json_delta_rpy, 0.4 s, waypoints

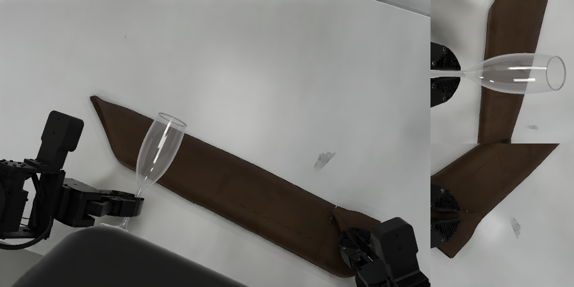R 215 -219 68, 39 33 -86, 64 -77 -1, 9. L 152 154 92, 21 -55 -81, -8 -84 54, 8. Camera 144 4 966, 17 6 -98, 31 -95 0

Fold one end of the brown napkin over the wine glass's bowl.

{"right": {"position": {"x": -4.5, "y": -14.5, "z": -38.1}, "rotation": {"roll": -0.7, "pitch": 0.5, "yaw": -0.4}, "grip": 0.29}, "left": {"position": {"x": -5.2, "y": -50.9, "z": -2.3}, "rotation": {"roll": -3.4, "pitch": 0.2, "yaw": -1.5}, "grip": 0.00}}
